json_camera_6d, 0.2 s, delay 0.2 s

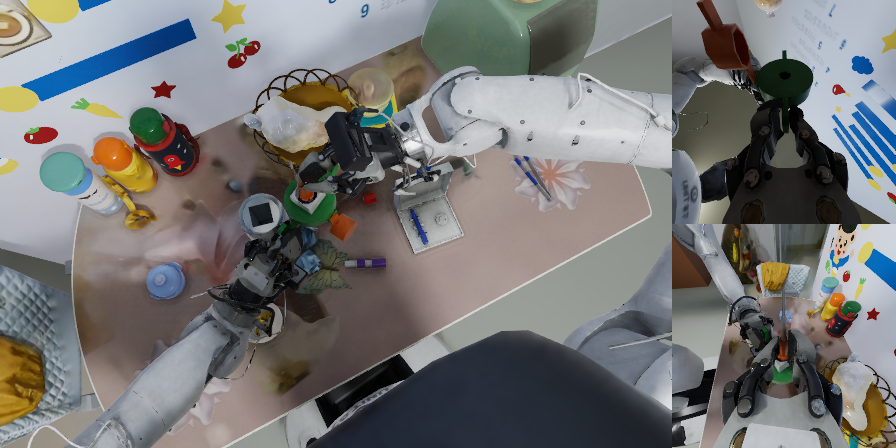R -44 -61 599, -91 37 20, -32 -92 23, 10. L -77 9 663, 55 -82 -15, -79 -57 22, 9. Camera 914, 0 -26 -97
{"right": {"position": [-0.044, -0.061, 0.599], "rotation": [-0.267, -0.149, -0.952, -0.322, -0.917, 0.234], "gripper": 0.010}, "left": {"position": [-0.077, 0.009, 0.663], "rotation": [0.272, 0.002, 0.962, -0.790, -0.571, 0.225], "gripper": 0.009}}

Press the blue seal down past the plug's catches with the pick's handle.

{"right": {"position": [-0.043, -0.062, 0.592], "rotation": [-0.291, -0.156, -0.944, -0.317, -0.915, 0.249], "gripper": 0.000}, "left": {"position": [-0.076, 0.008, 0.662], "rotation": [0.275, 0.000, 0.962, -0.789, -0.572, 0.225], "gripper": 0.000}}
